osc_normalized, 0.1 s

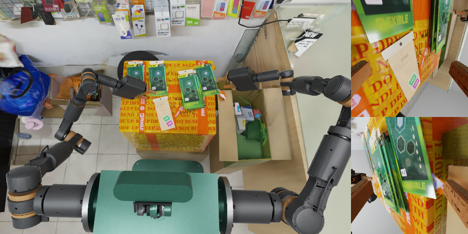R 533 -262 53, 13 78 -62, -10 -61 -79, 62. L 456 85 58, -1 -80 -61, -2 -61 80, 72. Camera 30 -41 1020, 32 0 -95, 3 -100 1

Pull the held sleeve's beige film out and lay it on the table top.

[-0.001, -0.007, 0.036, 0.004, 0.003, -0.002, -1.00, -0.004, 0.009, 0.036, 0.000, 0.000, 0.000, -0.99]
